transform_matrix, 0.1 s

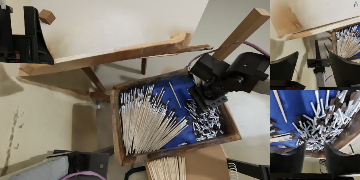R 240 -83 54, -2 -1 -100, 47 -88 0, 49. L 274 444 319, 48 -1 -88, -1 -100 0, 87. Camera 111 176 577, 34 5 -94, 6 -100 -3
right matrix: 0.882 0.470 -0.018 0.240 0.470 -0.883 -0.011 -0.083 -0.021 0.001 -1.000 0.054; gripper: 0.049
left matrix: 0.879 -0.013 0.477 0.274 -0.010 -1.000 -0.010 0.444 0.477 0.004 -0.879 0.319; gripper: 0.087

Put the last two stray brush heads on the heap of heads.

right matrix: 0.882 0.470 0.011 0.242 0.470 -0.882 0.028 -0.081 0.023 -0.020 -1.000 0.073
left matrix: 0.878 -0.014 0.478 0.274 -0.011 -1.000 -0.010 0.444 0.478 0.004 -0.878 0.320
